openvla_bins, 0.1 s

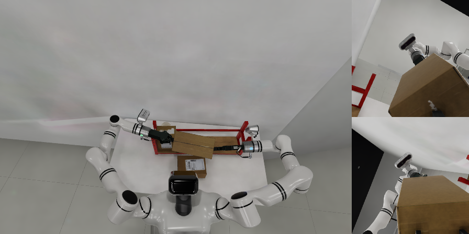R 202 164 957, -99 8 11, 12 18 98, 62. L -11 124 990, 95 30 1, -15 50 -85, 0. Camera 1331, -1 -55 -83

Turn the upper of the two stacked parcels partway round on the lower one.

129 134 131 135 130 128 255 129 132 132 136 127 133 0
